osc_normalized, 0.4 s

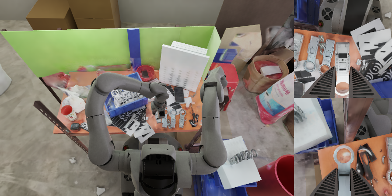R 453 -389 58, -22 5 -97, 15 99 2, 31. L 428 -20 118, 14 3 -99, -19 98 0, 36. Camera -171 36 1246, 54 2 -84, 3 -100 0

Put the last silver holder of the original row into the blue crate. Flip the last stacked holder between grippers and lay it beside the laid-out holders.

[0.000, 0.000, 0.000, 0.000, 0.000, 0.000, 1.00, 0.092, 0.128, 0.311, 0.000, -0.051, 0.044, 1.00]
